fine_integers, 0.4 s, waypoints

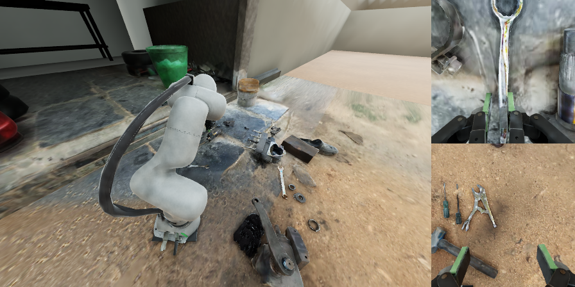R 302 -493 403, 46 0 -89, 1 -100 0, 90. L 83 955 60, -2 -1 -100, 65 -76 -1, 24. Camera 151 81 714, 0 73 -69, 100 0 0
30154,-49312,40296,-30510,-240,-7471,9041,8279,95518,6042,-29448,-10874,399,2448

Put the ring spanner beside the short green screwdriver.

30125,-49309,40288,-30551,-323,-7424,9056,8853,95384,5097,-29598,-10611,-64,1154
